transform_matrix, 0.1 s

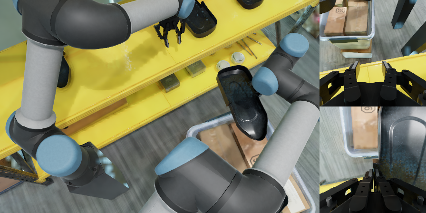R 748 158 123, 0 0 -100, -98 22 0, 4. L 565 515 135, -10 -57 -82, -98 18 0, 43. Camera 186 -28 1004, 19 33 -92, 87 -50 0
right matrix: -0.215 -0.977 0.001 0.748 -0.977 0.215 0.003 0.158 -0.003 -0.001 -1.000 0.123; gripper: 0.004
left matrix: -0.147 -0.984 -0.100 0.565 -0.804 0.178 -0.567 0.515 0.576 -0.003 -0.817 0.135; gripper: 0.043

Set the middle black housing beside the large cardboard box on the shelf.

right matrix: -0.218 -0.976 0.001 0.748 -0.976 0.218 0.003 0.158 -0.003 0.000 -1.000 0.123; gripper: 0.000
left matrix: -0.183 -0.975 -0.125 0.610 -0.778 0.222 -0.588 0.397 0.601 -0.011 -0.799 0.150
